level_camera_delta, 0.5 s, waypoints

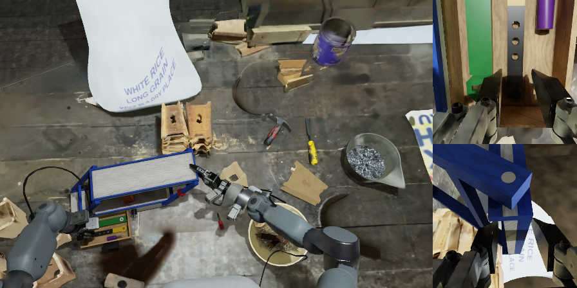R -81 1251 495, -84 0 54, 0 -100 0, 34. L -477 1438 292, 17 98 4, 20 1 -98, 28. Camera 1494, 1 90 43, 100 -1 0

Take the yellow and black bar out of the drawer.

R500500500500500500501 L503531501500500500477
